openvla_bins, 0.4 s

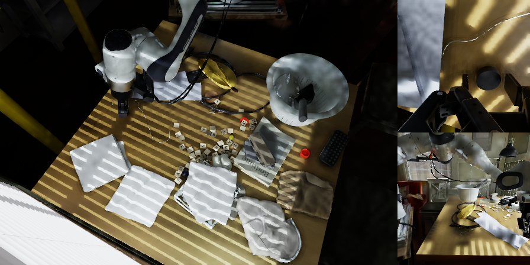R -280 -84 957, -20 46 86, 10 89 -45, 50. Camera 834, 0 -45 -89

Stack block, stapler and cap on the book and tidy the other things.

128 128 128 128 129 128 146
